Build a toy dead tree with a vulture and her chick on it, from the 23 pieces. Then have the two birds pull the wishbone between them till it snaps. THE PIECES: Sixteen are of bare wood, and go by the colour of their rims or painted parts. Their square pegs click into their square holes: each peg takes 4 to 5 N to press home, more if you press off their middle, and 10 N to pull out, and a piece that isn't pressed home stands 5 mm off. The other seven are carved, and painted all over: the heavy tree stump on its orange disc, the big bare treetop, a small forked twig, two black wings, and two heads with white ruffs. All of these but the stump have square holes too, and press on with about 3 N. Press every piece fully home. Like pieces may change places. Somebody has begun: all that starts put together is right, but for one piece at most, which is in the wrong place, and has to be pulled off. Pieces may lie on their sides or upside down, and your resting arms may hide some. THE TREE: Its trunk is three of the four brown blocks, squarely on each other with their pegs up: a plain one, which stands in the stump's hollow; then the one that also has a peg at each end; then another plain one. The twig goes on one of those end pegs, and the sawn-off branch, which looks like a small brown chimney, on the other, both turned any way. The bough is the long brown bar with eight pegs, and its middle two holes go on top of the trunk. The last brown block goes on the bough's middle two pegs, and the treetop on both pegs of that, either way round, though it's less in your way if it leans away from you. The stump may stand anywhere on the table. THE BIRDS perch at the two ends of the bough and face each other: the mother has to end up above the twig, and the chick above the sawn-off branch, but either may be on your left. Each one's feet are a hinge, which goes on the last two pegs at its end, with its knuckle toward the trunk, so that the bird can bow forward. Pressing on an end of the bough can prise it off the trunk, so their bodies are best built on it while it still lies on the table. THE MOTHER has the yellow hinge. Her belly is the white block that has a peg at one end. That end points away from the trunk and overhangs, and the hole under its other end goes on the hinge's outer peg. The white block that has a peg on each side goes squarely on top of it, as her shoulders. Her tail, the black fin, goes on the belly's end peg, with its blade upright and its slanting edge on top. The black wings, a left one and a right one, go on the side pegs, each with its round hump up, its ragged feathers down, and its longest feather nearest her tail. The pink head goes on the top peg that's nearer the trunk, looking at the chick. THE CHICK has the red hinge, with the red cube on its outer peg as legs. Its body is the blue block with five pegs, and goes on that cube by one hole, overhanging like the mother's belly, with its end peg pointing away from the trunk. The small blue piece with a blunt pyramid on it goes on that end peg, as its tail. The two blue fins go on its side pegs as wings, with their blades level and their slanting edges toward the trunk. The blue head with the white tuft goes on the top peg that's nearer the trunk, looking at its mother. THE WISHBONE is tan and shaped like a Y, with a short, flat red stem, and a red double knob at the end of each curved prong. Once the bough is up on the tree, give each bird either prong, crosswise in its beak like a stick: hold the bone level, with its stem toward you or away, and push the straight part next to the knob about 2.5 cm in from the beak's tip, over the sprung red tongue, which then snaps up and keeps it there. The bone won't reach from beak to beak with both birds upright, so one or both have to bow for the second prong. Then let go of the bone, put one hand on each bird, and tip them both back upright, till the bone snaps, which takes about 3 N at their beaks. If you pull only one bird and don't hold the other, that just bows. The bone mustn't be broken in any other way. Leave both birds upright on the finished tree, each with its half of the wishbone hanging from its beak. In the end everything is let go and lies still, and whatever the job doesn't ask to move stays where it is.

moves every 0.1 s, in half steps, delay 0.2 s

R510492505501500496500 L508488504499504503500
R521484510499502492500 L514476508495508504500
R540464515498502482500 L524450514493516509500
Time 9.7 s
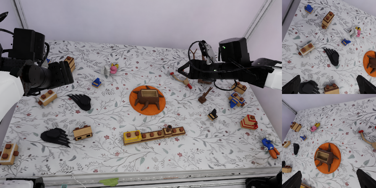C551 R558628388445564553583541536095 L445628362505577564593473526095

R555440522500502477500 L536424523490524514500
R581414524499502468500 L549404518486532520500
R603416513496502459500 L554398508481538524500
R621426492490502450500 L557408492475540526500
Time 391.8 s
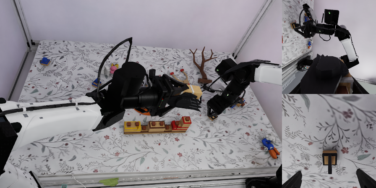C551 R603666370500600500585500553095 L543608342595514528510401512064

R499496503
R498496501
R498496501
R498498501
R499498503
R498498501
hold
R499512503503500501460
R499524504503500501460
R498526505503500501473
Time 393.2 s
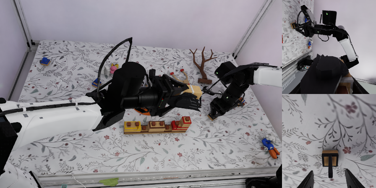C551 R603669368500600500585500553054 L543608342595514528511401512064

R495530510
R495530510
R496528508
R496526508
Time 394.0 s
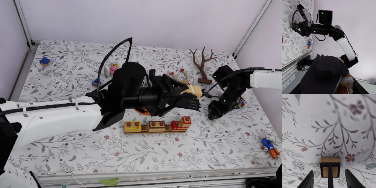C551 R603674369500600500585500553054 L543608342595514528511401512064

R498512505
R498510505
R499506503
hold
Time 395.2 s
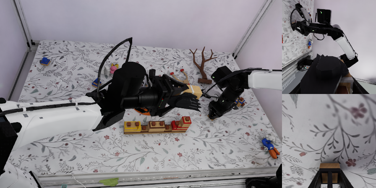C551 R603675369500600501585500553030 L543608342595514528511401512064

L503500503503500503490
L506500504507498508490
L512498509516498513490
L514498510522496520490
L516502515529494528490
L516506520534490534490
L514512520538490539490
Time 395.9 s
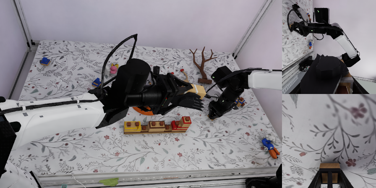C551 R603675369500600501585500553030 L546606342595516527515401505064

L511518519539490543490
L504528518539492548490
L502532516539494549490
L499534515539496549490
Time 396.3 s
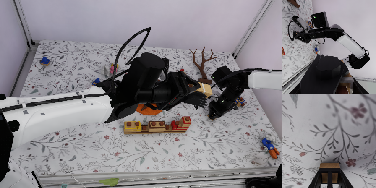C551 R603675369500600501585500553030 L550604343592524532530405488064

L497536514539496549490
L494536513539498549490
L493534511539500549490
L491532512539502549490
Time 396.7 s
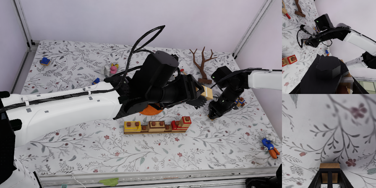C551 R603675369500600501585500553030 L552606343586536537547417471064

L490530512539502549490
R499484503 L488532509539504549490
R499470503 L486532507538504550490
R485446501500504506490 L486530507538506550490
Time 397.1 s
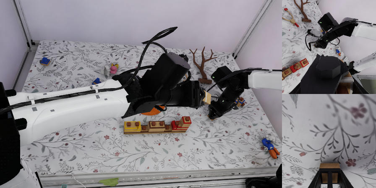C551 R603675369500600501585500553030 L553609343579546541561435455064

R475424501500508513490 L484528508538506550490
R454412496501516525490 L482526509535508549490
R435408485498524535490 L479526508535508549490
R442432481494522530490 L479522508527504539490
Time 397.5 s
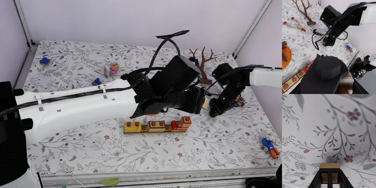C551 R602671370498600501585501552030 L554612342571554545569458442064

R432436476489524534490 L479520508525506540490
R425438474486526537490 L479520506526506542490
R436446477488522532490 L481516507522504532490
R430432477488522536490 L481518505524506536490
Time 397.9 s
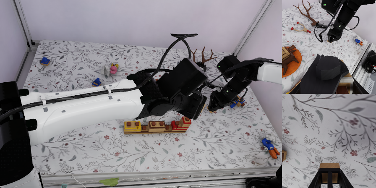C551 R595662370485599501589513543030 L553614341564560548571478433064

R425424474487524541490 L478520504525508540490
R435432479487520535490 L479516508521504535490
R429426475486520537490 L479516506522506537490
R425420470483520540490 L477516506523508539490
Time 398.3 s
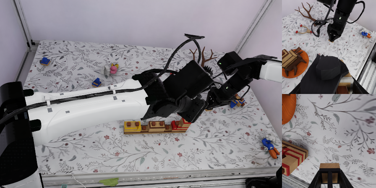C551 R587655367472596498590527533030 L552615340559564550568495427064

R436430470483516536490 L477514506521506535490
R433420469480516539490 L477514506522506537490
R430412466478516540490 L476514504523508540490
R438422470481514535490 L477512506521506535490
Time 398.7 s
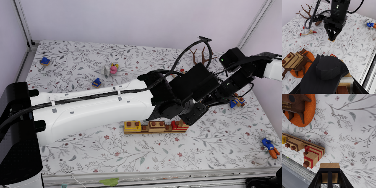C551 R580648364459591495588541523030 L552616339553567553563511423064

R437414461478512538490 L476512504522508537490
R435408458474512539490 L472514504523508540490
R441414462477510536490 L474512505520506537490
R442406457473508537490 L474510505521508539490
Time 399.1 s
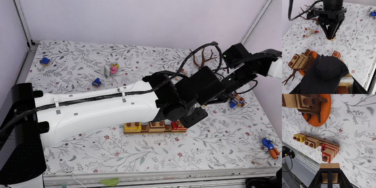C551 R573641362447584491583554513030 L551617338548569555554526420064

R442400453469508539490 L472512506521508541490
R447408455473506536490 L470510507520506537490
R449402448471504536490 L470510505521508539490
R450396444469502537490 L468510505521510541490
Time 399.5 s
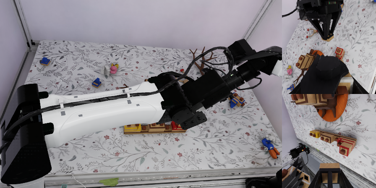C551 R567632358435575486575566502030 L550617337542570557544540419064

R454400449471500536490 L470508507520508537490
R454394444469498537490 L470508505521510541490
R457392441466498536490 L469508503523510545490
R463408452473496531490 L470508505521508539490
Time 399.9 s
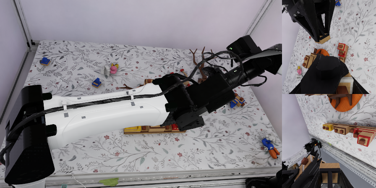C551 R562622352426564479567574491030 L549618336537571560531551420064

R461424457478496527490 L468506505522508543490
R458440460483494523490 L464506507524510547490
R460454468488496519490 L463504505526514552490
R464464473494496517490 L463504503526516554490
